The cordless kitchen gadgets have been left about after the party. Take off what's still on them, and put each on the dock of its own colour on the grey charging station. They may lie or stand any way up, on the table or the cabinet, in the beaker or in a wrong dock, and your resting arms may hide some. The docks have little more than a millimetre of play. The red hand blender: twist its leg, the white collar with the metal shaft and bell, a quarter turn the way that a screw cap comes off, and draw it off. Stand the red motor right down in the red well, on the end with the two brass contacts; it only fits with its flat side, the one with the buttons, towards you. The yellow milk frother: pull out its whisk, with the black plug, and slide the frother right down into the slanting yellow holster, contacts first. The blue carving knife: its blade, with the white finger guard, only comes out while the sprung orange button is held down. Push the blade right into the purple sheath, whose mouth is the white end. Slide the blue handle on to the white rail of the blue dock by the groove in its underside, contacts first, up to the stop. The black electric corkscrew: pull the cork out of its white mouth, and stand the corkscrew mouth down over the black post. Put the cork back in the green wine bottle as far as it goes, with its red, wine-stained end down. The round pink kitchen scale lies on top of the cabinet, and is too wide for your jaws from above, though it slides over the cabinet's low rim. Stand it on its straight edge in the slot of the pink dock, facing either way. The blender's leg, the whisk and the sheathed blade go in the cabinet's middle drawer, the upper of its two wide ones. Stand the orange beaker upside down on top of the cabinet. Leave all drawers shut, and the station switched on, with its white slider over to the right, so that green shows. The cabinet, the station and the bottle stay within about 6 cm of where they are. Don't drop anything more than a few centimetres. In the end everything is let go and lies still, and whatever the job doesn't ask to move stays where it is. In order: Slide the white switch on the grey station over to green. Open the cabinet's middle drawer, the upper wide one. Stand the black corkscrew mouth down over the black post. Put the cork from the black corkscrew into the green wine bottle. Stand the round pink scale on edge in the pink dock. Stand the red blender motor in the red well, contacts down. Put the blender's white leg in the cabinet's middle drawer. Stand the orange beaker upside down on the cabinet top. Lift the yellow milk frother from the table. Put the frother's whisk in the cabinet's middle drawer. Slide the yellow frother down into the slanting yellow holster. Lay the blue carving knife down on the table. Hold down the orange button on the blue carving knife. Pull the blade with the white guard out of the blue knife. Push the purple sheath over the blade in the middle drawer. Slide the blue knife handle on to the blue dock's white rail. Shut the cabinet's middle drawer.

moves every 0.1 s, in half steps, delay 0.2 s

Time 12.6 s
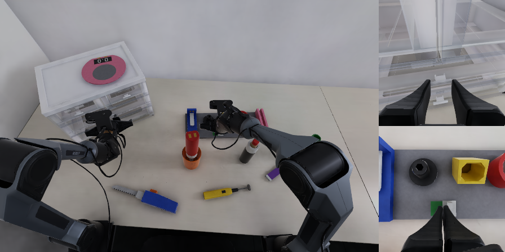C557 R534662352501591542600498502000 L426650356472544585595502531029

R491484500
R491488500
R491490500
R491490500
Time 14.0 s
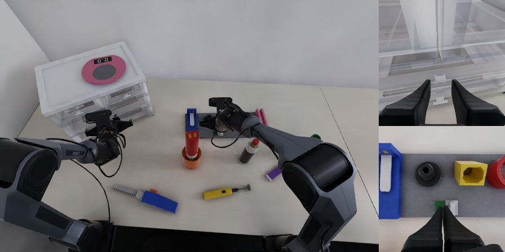C557 R533659352500591542600500502000 L426650355472544585595502531029

L541502420
L540502419
L540502419
L539502417
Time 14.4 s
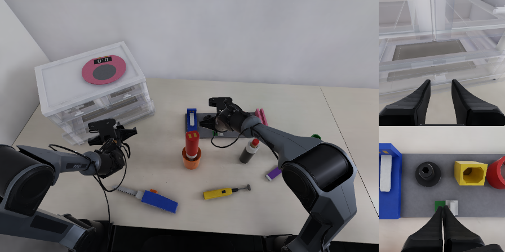C557 R533659352500591542600500502000 L432650344471544585595501531029

L537502418
L534502424
L522502445
L517502452
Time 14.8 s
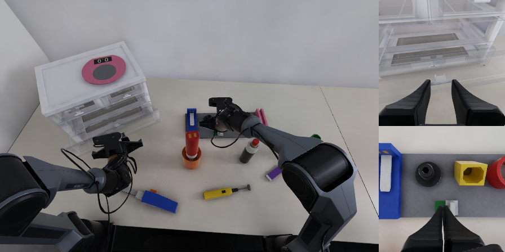C557 R533659352500591542600500502000 L439650332471543585595501531029

L513502457
L508500466
L504500477
L498500485
